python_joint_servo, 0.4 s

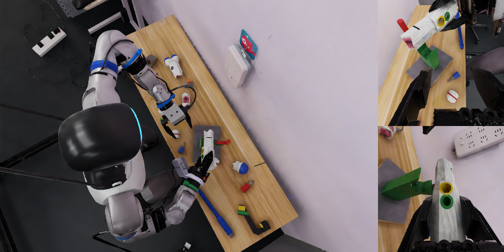R joints 8 -10 2 -4 -62 -38 11, 256 -31 156, 71 69 -16, 37 -17 91, 35. L joints -55 78 -92 -25 -49 -4 -9, 198 73 158, 26 -74 -62, -95 -30 -4, 60. Camera 148 -161 1067, 8 26 -96, 95 -30 0
right.servo_j([0.140, -0.168, 0.039, -0.075, -1.082, -0.664, 0.195])
right.gripper.move(0.035)
left.servo_j([-0.958, 1.357, -1.611, -0.428, -0.859, -0.073, -0.163])
left.gripper.move(0.060)

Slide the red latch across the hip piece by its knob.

right.servo_j([0.123, -0.173, 0.061, 0.003, -1.166, -0.664, 0.100])
right.gripper.move(0.000)
left.servo_j([-0.814, 1.212, -1.596, -0.457, -0.864, 0.023, 0.097])
